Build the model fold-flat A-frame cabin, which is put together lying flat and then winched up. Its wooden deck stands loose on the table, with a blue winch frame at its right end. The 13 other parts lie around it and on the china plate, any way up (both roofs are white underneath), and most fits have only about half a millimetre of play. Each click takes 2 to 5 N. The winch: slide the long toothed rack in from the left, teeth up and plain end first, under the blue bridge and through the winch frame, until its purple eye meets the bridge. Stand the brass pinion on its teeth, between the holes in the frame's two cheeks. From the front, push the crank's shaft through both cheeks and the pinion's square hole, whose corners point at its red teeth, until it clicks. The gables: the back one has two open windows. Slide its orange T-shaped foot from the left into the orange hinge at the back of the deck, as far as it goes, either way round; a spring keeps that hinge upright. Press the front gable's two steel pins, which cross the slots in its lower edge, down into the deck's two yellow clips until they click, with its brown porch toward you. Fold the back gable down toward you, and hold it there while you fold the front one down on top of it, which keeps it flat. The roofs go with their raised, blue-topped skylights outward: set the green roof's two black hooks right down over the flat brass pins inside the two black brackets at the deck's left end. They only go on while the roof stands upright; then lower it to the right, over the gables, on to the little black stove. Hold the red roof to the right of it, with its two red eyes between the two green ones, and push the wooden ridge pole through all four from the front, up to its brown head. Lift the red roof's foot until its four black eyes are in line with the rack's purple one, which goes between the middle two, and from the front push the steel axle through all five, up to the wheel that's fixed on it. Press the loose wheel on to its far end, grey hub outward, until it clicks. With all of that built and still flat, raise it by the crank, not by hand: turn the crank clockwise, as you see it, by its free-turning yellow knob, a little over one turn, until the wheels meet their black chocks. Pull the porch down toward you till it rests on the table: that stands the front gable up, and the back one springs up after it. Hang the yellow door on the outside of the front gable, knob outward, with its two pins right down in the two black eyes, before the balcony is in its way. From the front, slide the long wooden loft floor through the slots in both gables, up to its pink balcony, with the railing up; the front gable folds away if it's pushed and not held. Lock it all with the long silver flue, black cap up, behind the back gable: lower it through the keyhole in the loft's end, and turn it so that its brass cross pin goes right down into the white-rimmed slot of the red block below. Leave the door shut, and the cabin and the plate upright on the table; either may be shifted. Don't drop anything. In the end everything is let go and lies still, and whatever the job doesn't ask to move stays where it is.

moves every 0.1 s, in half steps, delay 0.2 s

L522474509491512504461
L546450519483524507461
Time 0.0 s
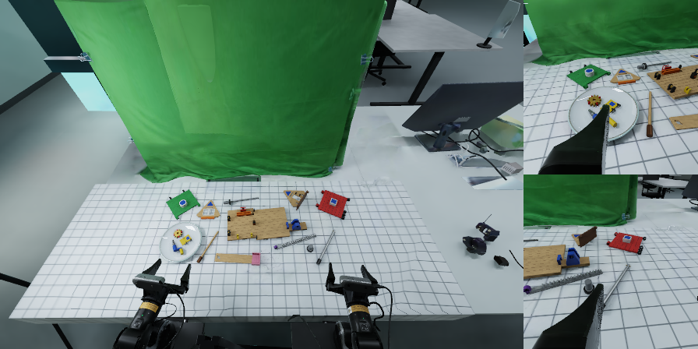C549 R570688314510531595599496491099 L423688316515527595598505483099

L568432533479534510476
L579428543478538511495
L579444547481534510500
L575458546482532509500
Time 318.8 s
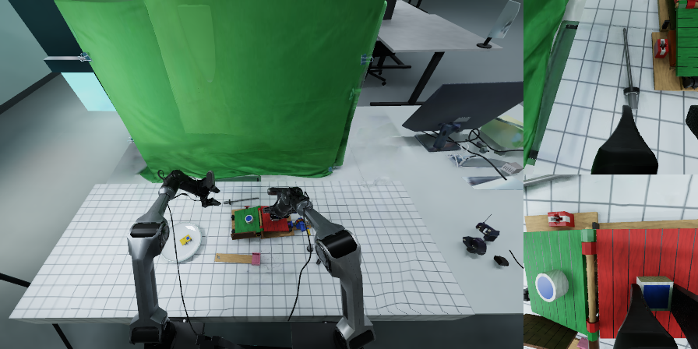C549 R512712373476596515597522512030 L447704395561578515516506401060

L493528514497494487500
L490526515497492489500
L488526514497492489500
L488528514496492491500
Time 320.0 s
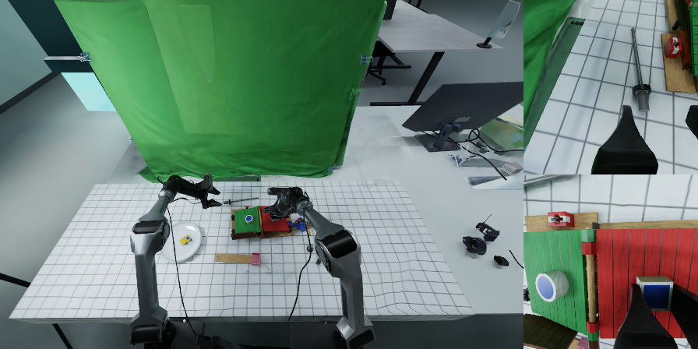C549 R512711373476596515597522512030 L447710398570570515520501402060

L497506501
hold
hold
hold
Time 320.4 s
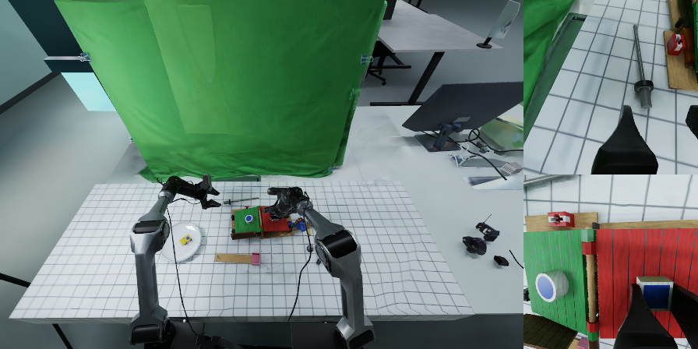C549 R512711373476596515597522512030 L446712398570570515521500402060

L512512504499500502471
L523522507500500500471
L528528508500500500485
L528522508
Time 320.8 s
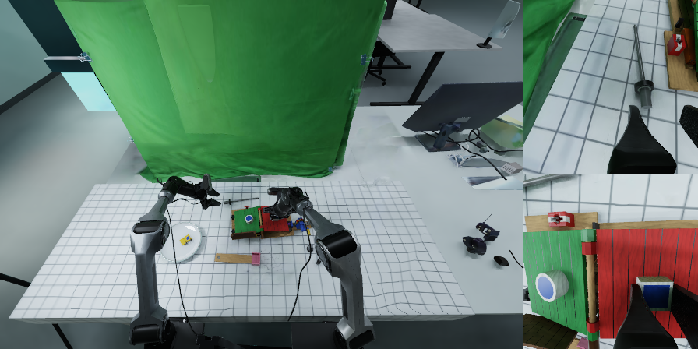C549 R512711373476596515597522512030 L446712398570570515521499402040

L528518508
L526514507
L523514507
L519510507
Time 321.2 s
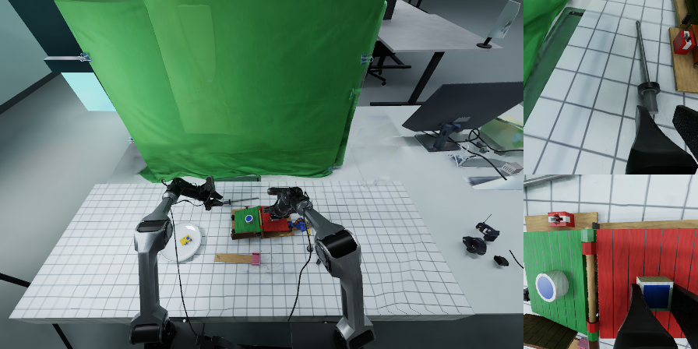C549 R512711373476596515597522512030 L449716399570570514522498402032

L519510507
L520510506
L520512506
L518508505
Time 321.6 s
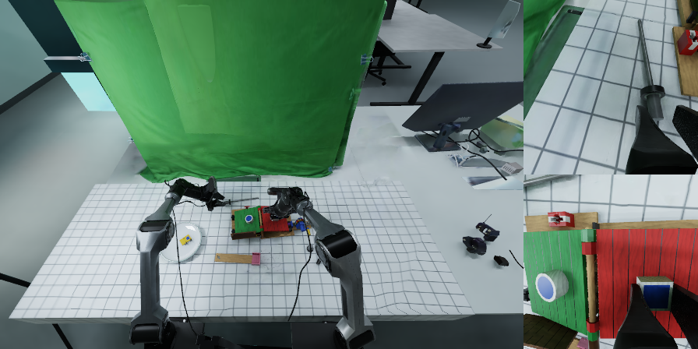C549 R512711373476596515597522512030 L451718399570570514522498402032

L513504505
L510502503
L510500503
L508500502
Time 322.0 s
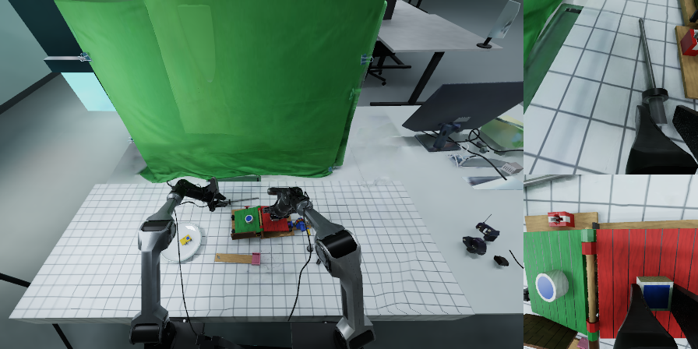C549 R512711373476596515597522512030 L452720400570570514522498402032

L508500502
L508500502
L504500500
hold
hold
